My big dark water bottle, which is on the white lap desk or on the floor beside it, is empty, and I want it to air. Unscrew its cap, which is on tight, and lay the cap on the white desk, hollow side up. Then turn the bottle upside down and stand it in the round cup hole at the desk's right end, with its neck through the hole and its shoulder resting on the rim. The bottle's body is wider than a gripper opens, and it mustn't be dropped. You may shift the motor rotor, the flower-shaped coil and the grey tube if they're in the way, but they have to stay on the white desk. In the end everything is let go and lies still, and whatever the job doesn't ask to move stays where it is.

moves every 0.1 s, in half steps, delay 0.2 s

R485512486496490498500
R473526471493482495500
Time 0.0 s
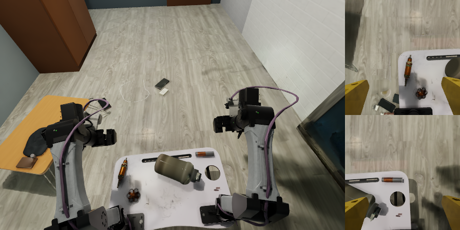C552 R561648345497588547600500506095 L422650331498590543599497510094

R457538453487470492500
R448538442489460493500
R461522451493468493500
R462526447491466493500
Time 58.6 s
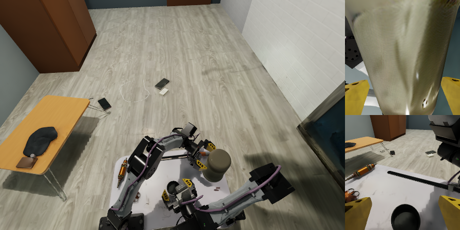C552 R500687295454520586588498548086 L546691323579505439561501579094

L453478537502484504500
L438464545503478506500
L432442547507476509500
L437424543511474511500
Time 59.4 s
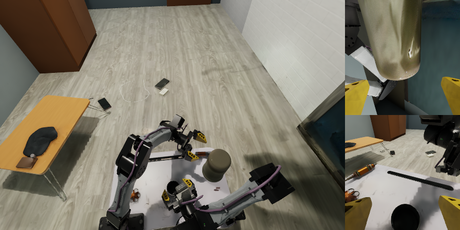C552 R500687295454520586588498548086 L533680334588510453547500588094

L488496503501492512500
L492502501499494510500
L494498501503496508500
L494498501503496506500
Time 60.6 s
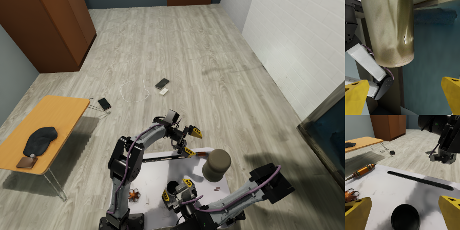C552 R500687295454520586588498548086 L530677336590516459542500591094

hold
hold
hold
hold
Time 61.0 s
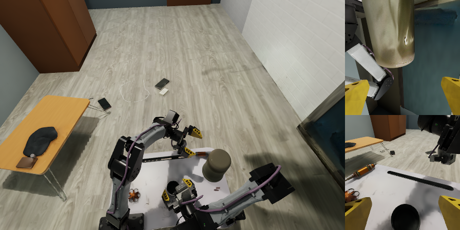C552 R500687295454520586588498548086 L530677336590516459542501591094

hold
hold
hold
hold
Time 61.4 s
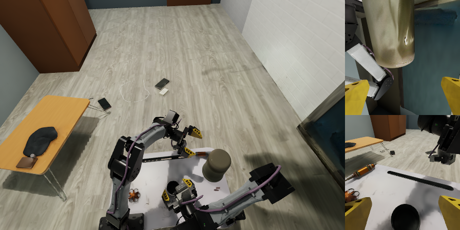C552 R500687295454520586588498548086 L530677336590516459542501591094

hold
hold
hold
hold
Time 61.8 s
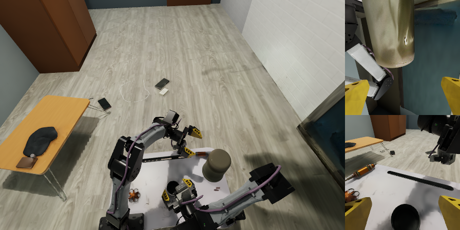C552 R500687295454520586588498548086 L530677336590516459541501591094

hold
hold
hold
hold
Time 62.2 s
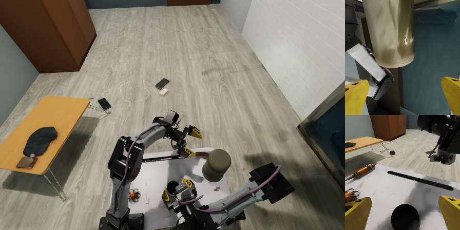C552 R500687295454520586588498548086 L530677336590516459541501591094

done
